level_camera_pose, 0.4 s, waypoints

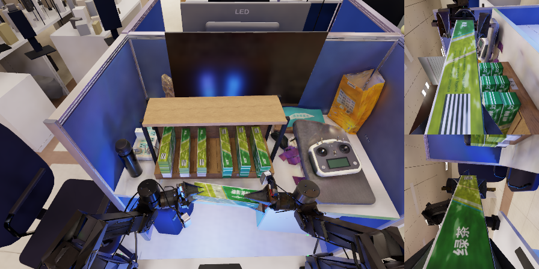R 130 663 289, -100 2 7, 2 100 7, 58. L -18 666 322, 98 -1 19, 0 100 5, 34. Camera 849, -2 75 66, 100 3 0
R532666322400502507502600507058 L496667330598499519500600505034

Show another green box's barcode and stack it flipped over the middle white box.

R552666328411499546506599513058 L494666333594501534502600491000
